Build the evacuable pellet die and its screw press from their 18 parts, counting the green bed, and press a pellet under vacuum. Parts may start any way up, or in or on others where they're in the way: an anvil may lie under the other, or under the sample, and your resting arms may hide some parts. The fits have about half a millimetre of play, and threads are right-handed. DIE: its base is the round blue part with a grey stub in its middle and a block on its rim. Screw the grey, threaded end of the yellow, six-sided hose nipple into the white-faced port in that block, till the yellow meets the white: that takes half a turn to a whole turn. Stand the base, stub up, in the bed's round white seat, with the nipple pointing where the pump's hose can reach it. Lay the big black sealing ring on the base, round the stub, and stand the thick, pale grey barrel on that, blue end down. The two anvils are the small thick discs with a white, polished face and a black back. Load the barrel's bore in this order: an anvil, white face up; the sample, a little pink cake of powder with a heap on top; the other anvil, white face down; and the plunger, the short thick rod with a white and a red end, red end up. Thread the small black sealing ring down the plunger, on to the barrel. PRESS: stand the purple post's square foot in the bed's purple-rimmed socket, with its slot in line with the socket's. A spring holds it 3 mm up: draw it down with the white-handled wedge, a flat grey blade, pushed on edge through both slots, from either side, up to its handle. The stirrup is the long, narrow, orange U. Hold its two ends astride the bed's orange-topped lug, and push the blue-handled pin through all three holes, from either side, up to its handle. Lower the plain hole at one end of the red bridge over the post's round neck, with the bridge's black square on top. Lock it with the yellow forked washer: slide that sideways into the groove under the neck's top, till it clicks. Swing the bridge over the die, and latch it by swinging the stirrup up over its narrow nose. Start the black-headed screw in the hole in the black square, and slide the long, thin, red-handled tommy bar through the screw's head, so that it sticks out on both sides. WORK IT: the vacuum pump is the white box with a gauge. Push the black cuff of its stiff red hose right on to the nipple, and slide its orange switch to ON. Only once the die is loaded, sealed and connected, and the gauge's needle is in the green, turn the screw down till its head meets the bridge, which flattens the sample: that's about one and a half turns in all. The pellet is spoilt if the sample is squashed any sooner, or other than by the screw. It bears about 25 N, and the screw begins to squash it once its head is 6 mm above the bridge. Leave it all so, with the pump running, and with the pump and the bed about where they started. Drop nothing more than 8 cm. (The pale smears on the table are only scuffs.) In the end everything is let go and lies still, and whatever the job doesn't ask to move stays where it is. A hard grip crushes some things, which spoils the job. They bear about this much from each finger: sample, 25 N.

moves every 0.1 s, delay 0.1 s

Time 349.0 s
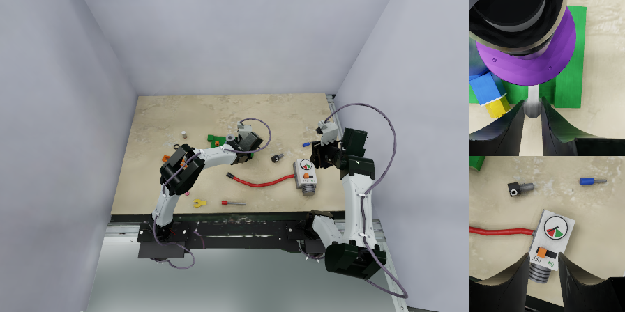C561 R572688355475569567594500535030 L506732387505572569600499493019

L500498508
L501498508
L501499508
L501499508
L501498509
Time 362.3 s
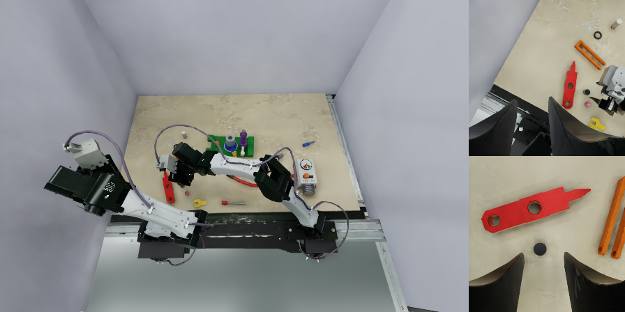C561 R433721346427568500499498600043 L398657324462557572589502546034

R498514495 L503488511506507501500
R498514496 L502488510505507501500
R498511496 L502488510505506501500
R498510495 L502488510505506501500
R498509495 L501489510506506500500
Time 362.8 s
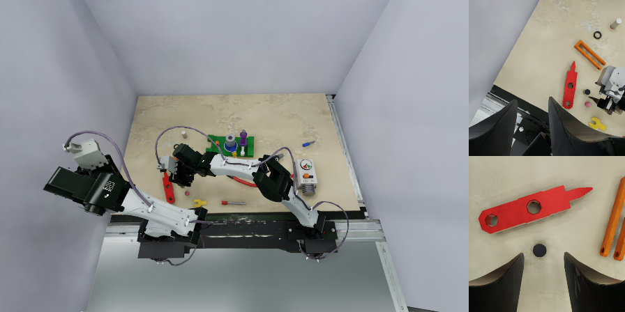C561 R433723346427568500499498600043 L399657325463557573590502544034

R498509495 L501489509505505500500
R499509495 L501489509506505500500
R499509495 L501489510506505500500
R499509495 L500488510505505500500
R499509495 L500488510505505500500
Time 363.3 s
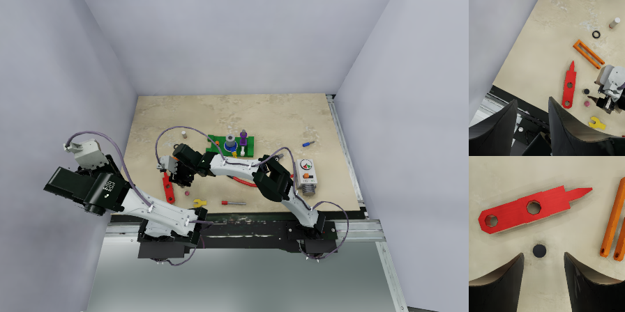C561 R433723346427568500499498600043 L399657325463557573590502544034

R499509495 L500488509505505501500
R499508495 L499489509505504501500
R499506496 L499489509505504500500
R499502499 L499489509505504500500
L499489508505504500500
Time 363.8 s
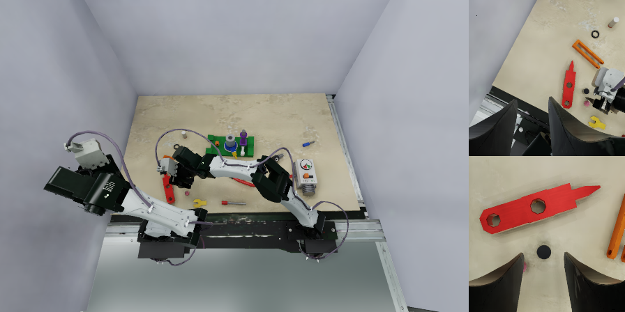C561 R432726344427569500498499600043 L399657325464557573590502543034

R500498502 L498489508505504500500
R500498502 L499489509505504500500
R500498502 L499489509506504500500
R501499502 L500489510506504500500
R501499502 L499489509506504501500
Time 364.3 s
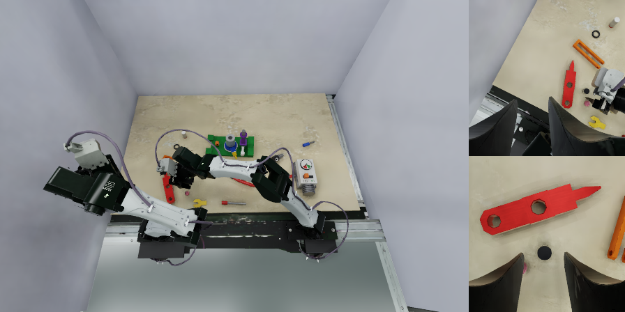C561 R432726344427569500498498600043 L399657325463557573590502544034

R501499502 L500489510506505501500
R500498502 L499489509505504501500
R500498502 L500489510506505500500
R501498502 L499489509506504501500
R500503502500501499500 L499489509506504501500
R500507501 L500489510506505500500
R500508501 L500489510506505500500
R500508501500500499500 L500489510506505500500
R500507501 L500489510506505501500
R499505501 L500489510506505500500
R499504501 L500490509505505501500
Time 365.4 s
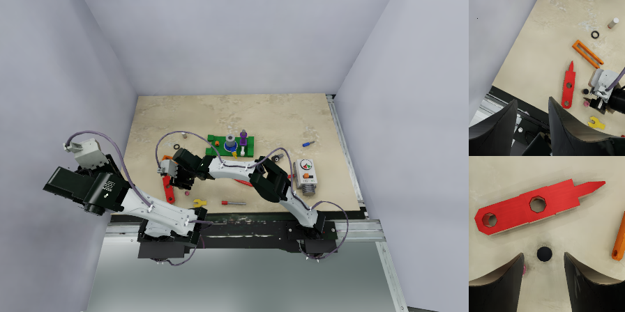C561 R432729344428570500499499600043 L399657325464557574590501543034

R500505500500499499500 L500490508505504501500
R500504500 L500490508504504501500
R500504500 L500490508504504501500
L499490508504504501500
L499490507504503501500
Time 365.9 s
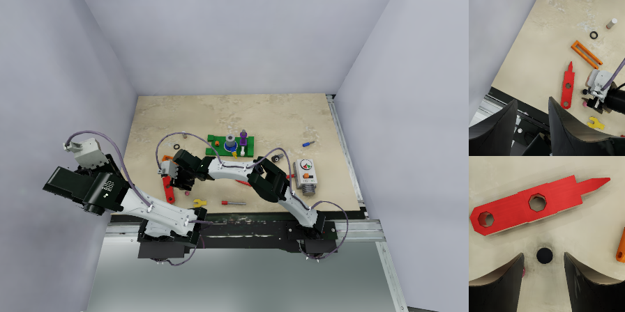C561 R432732344429570500499499600043 L399656325464557574590501543034

R499497501 L498491507504503501500
R499497501 L498491507504503501500
R499497501 L498491507504503501500
R499497500 L498491507504503501500
R499497500 L498491507504503501500
R499497501 L499492507504503501500
R499497501 L499493506504502501500
R499497501 L500495504503502500500
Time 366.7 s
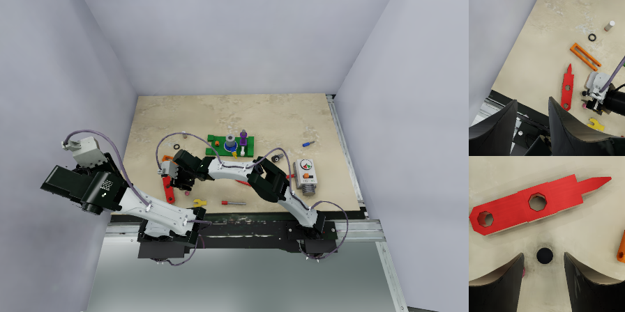C561 R432732344429570500499499600043 L399655326465555576591501541034

R499497500 L501497503
R499497500 L501498502
R499497501 L502499501
R499497500 L502499501
R499497501
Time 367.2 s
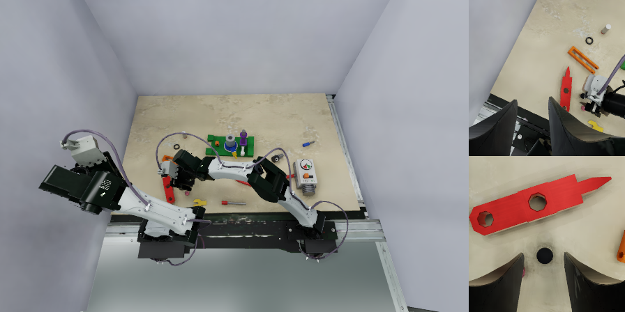C561 R432732344429570500499499600043 L399654327466554577591500540034

R499497501
R499497501
R499497501
R499497500
R499497501
R499497501
R499497500
R499497500
R499497500
R499497500
R499497500
R499497501
R499499500
R499501500
R499502500
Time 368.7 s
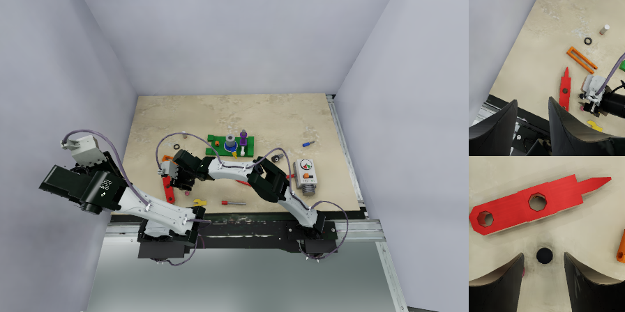C561 R432732344429571500499499600043 L399654327466554577592500540034

R499503500
R499503500
R499502500
hold
hold
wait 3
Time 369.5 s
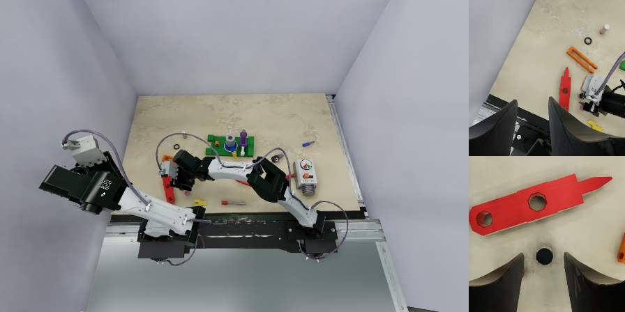C561 R432732344429570500499499600043 L399654327466554577592500540034

hold
hold
hold
R501502500
R501502499500500499465
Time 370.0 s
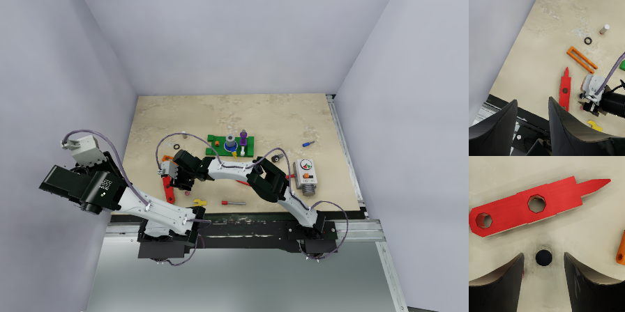C561 R432732345429570500499499600043 L399654327466554577592500540034

R501502499500500499465
R501501499500500499475
R501500500500500499490
R501500500500500500490
R501500500500500499490
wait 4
R501487500500500501490
R501474500501501503490
R510462511501503504490
R520449521501506504490
R529444531501508504490
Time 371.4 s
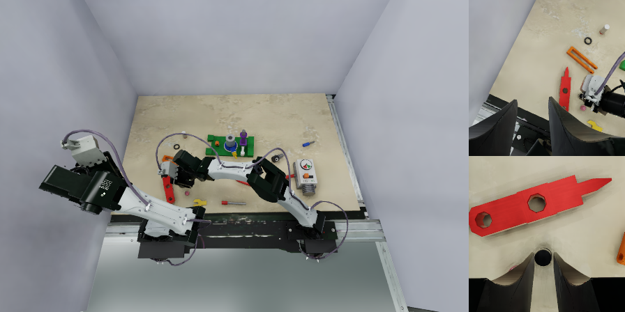C561 R433732344429571500499499600019 L399654327466554577592500540034

R535442538501509505490
R537448541501510504490
R530463529500507503490
R531471522500506501490
R534473519500506501490
